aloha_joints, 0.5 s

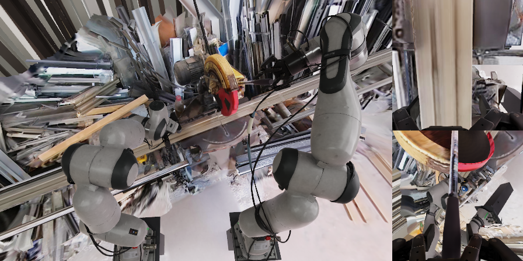R joints 10 -1 -36 -85 49 61 20, 464 -287 606, -10 78 -61, -54 -56 -63, 54. L joints -16 11 -2 -134 2 145 50, 486 144 104, -1 1 -100, -94 -35 1, 89. Camera -102 -4 1266, 49 -3 -87, -6 -100 0
[-0.287, 0.194, -0.037, -2.343, 0.027, 2.524, 0.865, 1.00, 0.182, -0.018, -0.621, -1.488, 0.858, 1.067, 0.355, 0.61]

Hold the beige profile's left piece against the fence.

[-0.283, 0.191, -0.034, -2.352, 0.026, 2.541, 0.869, 1.00, 0.191, -0.041, -0.616, -1.520, 0.845, 1.086, 0.349, 0.62]
